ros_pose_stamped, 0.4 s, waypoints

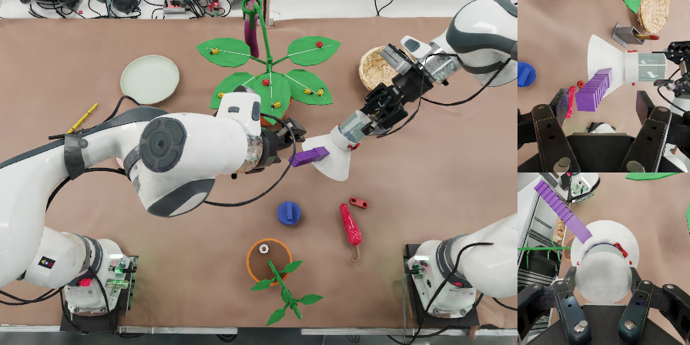R 309 -233 342, -39 66 -64, 87 3 -49, 65. L 202 -41 429, 36 -51 -78, 41 -66 62, 66. Camera -84 17 1053, 35 1 -94, 0 -100 -1
right_pose: {position: {x: 0.3089, y: -0.2333, z: 0.3423}, orientation: {x: -0.694, y: -0.583, z: -0.072, w: 0.417}}
right_gripper: {position: 0.0651}
left_pose: {position: {x: 0.2022, y: -0.0415, z: 0.4288}, orientation: {x: 0.906, y: 0.266, z: 0.108, w: 0.313}}
left_gripper: {position: 0.0660}

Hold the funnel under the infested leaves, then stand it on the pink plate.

right_pose: {position: {x: 0.3136, y: -0.2322, z: 0.3473}, orientation: {x: -0.687, y: -0.578, z: -0.091, w: 0.431}}
right_gripper: {position: 0.0248}
left_pose: {position: {x: 0.1959, y: -0.0576, z: 0.4379}, orientation: {x: 0.902, y: 0.264, z: 0.112, w: 0.322}}
left_gripper: {position: 0.0656}
